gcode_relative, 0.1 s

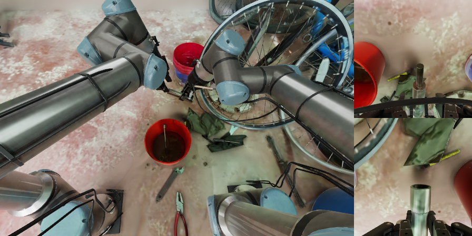R 447 -54 190, 10 37 -92, -97 25 0, 27. L 465 11 244, -10 -39 -91, 97 -26 0, 50. Camera 63 11 743, 44 -6 -89, -6 -100 3

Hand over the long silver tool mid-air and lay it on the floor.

T1 G91 G1 X0.0 Y0.0 Z0.0 A0.0 B0.0 C0.0 S0.0
T2 G91 G1 X-0.5 Y-1.9 Z-4.7 A0.0 B0.0 C0.0 S50.0
